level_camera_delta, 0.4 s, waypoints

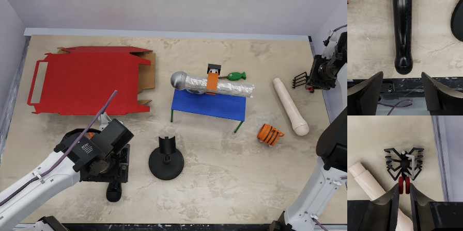R 505 792 485, 13 88 45, 96 0 -28, 18. L -157 766 154, 1 98 19, 100 0 -4, 65. Camera 862, 3 91 41, 100 -3 0

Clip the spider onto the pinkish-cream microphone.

R493439482501487500482 L500500500500500500501
